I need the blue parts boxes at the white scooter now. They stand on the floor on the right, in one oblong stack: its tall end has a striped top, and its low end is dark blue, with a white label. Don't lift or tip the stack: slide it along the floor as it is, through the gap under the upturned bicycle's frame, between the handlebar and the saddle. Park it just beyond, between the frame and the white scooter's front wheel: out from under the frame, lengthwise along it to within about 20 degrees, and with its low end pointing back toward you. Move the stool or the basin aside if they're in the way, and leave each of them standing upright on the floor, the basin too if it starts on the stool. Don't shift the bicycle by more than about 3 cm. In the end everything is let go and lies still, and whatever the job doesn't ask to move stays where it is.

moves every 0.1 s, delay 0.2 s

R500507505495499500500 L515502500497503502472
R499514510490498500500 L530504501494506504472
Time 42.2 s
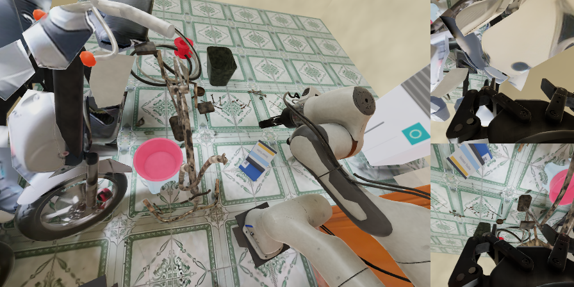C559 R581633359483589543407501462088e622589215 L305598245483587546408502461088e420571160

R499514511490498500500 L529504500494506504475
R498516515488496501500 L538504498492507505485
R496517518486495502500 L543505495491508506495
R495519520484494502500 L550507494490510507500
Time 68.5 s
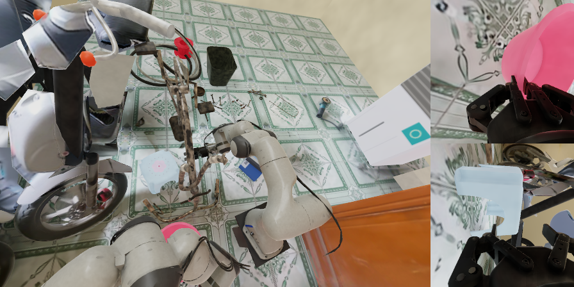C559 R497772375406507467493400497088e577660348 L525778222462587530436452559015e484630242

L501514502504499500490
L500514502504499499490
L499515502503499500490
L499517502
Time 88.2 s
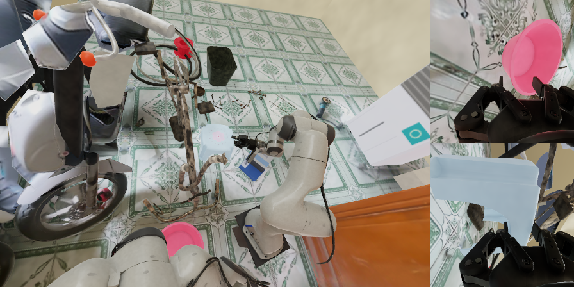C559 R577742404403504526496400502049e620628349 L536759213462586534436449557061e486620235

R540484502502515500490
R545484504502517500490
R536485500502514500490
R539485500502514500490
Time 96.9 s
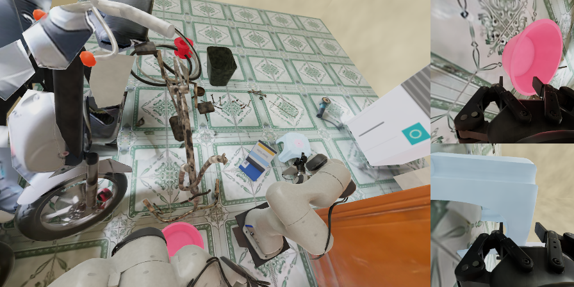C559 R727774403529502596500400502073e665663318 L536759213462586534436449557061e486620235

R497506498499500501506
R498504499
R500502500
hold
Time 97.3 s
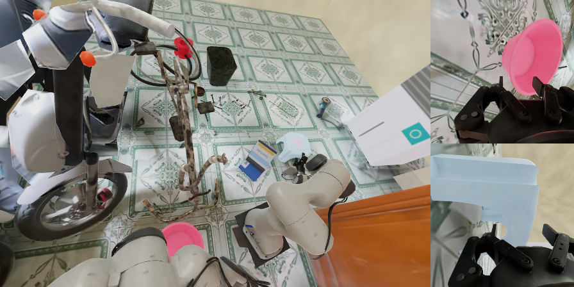C559 R726776402529503596501400503088e665663318 L536759213462586534436449557061e486620235

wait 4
R496501488495500502500
R493500476491500503500
R488493469487498504500
R484483466484497505500
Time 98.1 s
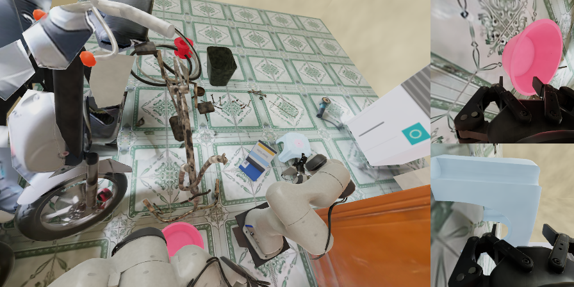C559 R726777401529505595501400505088e666661318 L536759213462586534436449557061e486620235

R480465477482493505500
R477451488481490504500
R471439497480486505500
R466432501478485505500
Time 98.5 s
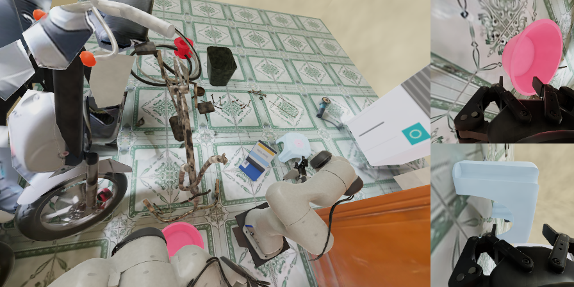C559 R724775394525519595504402519088e665650320 L536759213462586534436449557061e486620235

R458435497477486508500
R451441493477488511500
R443456485479492514500
R438469478481496517500
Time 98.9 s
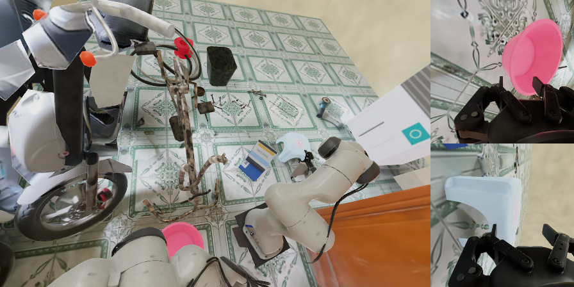C559 R719761398511537592504407537088e661631324 L536759213462586534436449557061e486620235

R447481476486498514500
R447490474487500515500
R447495473488502516500
R452496475489502514500
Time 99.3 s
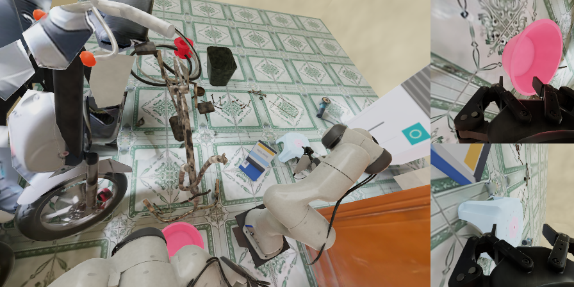C559 R705753396499555584515417554088e652614327 L536759213462586534436449557061e486620235

R449496477489502515500
R446495478488502515500
R449494480489502514500
R446494480489502514500
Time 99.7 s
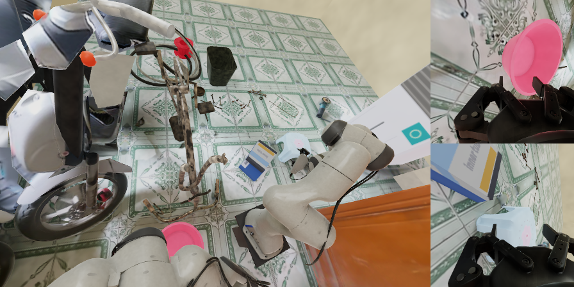C559 R693756391493564577528427563088e648609328 L536759213462586534436449557061e486620235

R444494480488503515500
R446494480489502514500
R444494480488502514500
R443495479488502514500
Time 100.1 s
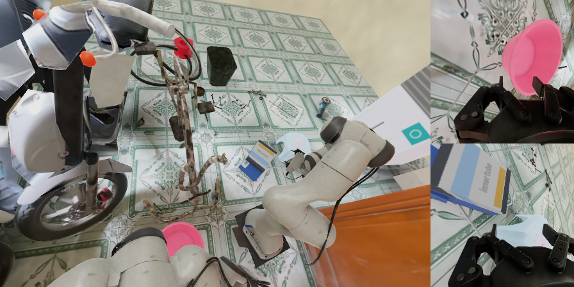C559 R683757387488570570538438568088e645606328 L536759213462586534436449557061e486620235

R444495479488502513500
R442496479487502513500
R441497480486503513500
R443497480486503512500
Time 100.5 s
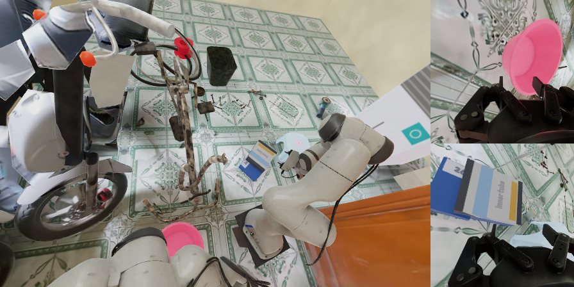C559 R670759384481576562547451574088e641603329 L536759213462586534436449557061e486620235

R442500481486503512500
R443502482485503511500
R446503482486502510500
R457505485485502509500
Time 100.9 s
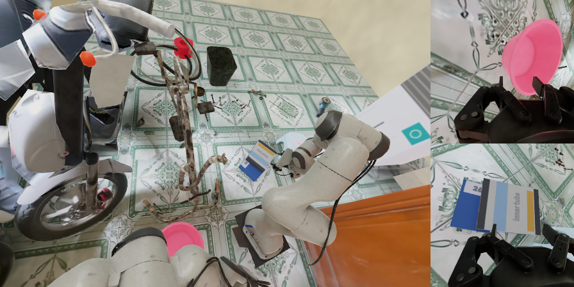C559 R654762380473582551555470577088e636601331 L536759213462586534436449557061e486620235

R468508487485503508500
R494510491486503506500
R515514495488503504500
R521514498491502503500
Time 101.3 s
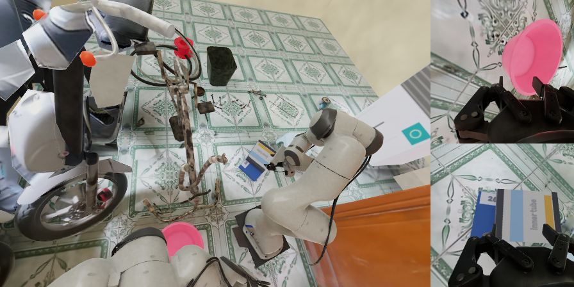C559 R645765378469586541559483579088e633601333 L536759213462586534436449557061e486620235

R530516500492502502500
R532517500493502502500
R531517501494502502500
R526515501495501502500
